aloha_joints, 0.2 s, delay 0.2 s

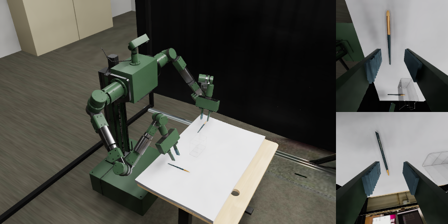R joints 149 -67 -134 -116 51 117 -110, 497 -207 71, 39 9 -92, 10 99 13, 42. L joints -122 -77 131 -124 -49 122 -160, 484 230 73, 0 -21 -98, 100 3 0, 42. Torso joints 562. Base. Head 0 50. Camera 1131 -1346 1280, -43 71 -56, 86 52 0
[-2.133, -1.338, 2.283, -2.167, -0.862, 2.134, -2.800, 0.49, 2.609, -1.174, -2.341, -2.033, 0.889, 2.041, -1.911, 0.49, 0.562, 0.000, 0.000, 0.000, 0.000, 0.878]

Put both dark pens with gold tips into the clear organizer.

[-2.114, -1.313, 2.274, -2.184, -0.863, 2.128, -2.790, 0.47, 2.634, -1.179, -2.394, -2.047, 0.877, 2.071, -1.957, 0.47, 0.562, 0.000, 0.000, 0.000, 0.000, 0.876]
